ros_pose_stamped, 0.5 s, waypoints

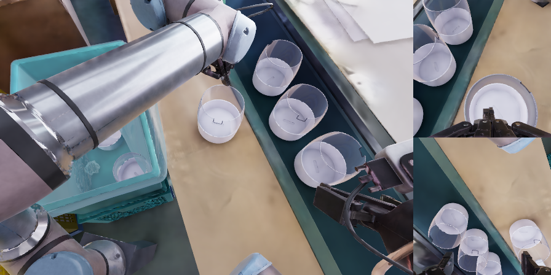R 256 -193 415, 48 -1 -88, -2 100 -2, 88. L 565 37 236, -18 -38 -91, -79 60 -10, 0. Camera 150 31 740, 41 3 -91, 22 -97 6
right_pose: {position: {x: 0.2555, y: -0.1931, z: 0.4151}, orientation: {x: -0.012, y: 0.969, z: -0.007, w: 0.245}}
right_gripper: {position: 0.0875}
left_pose: {position: {x: 0.5648, y: 0.0365, z: 0.2364}, orientation: {x: 0.426, y: -0.879, z: 0.135, w: 0.166}}
left_gripper: {position: 0.0000}

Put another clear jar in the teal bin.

right_gripper: {position: 0.0876}
left_pose: {position: {x: 0.6039, y: 0.0159, z: 0.1964}, orientation: {x: 0.581, y: -0.784, z: 0.165, w: 0.146}}
